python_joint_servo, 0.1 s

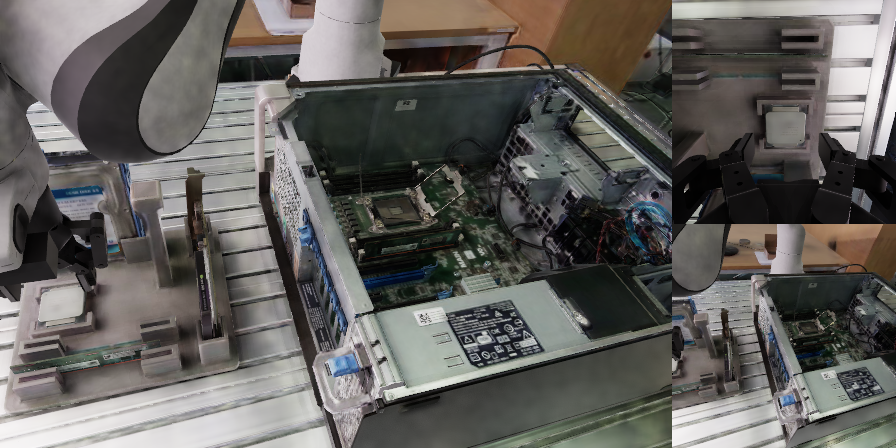R joints 18 37 -28 -110 15 135 -98, 586 -115 66, -13 -10 -99, 59 -81 0, 57. Camera 791 213 485, -69 -15 -71, -33 94 12
arm.servo_j([0.311, 0.640, -0.494, -1.920, 0.254, 2.363, -1.718])
arm.gripper.move(0.057)

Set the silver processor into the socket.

arm.servo_j([0.314, 0.636, -0.496, -1.927, 0.252, 2.364, -1.716])
